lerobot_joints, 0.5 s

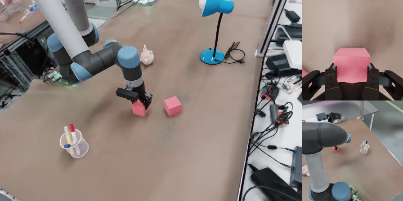R joints -208 -69 116 -137 -90 62, 521 -122 49, 0 0 -100, -100 0 0, 47. Camera 882 -603 762, -34 56 -76, 90 42 -11
{"j1.pos": -207.7, "j2.pos": -69.3, "j3.pos": 116.4, "j4.pos": -137.3, "j5.pos": -90.0, "j6.pos": 62.5, "grip.pos": 56}

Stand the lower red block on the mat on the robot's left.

{"j1.pos": -207.7, "j2.pos": -68.9, "j3.pos": 116.6, "j4.pos": -137.5, "j5.pos": -89.8, "j6.pos": 62.1, "grip.pos": 100}
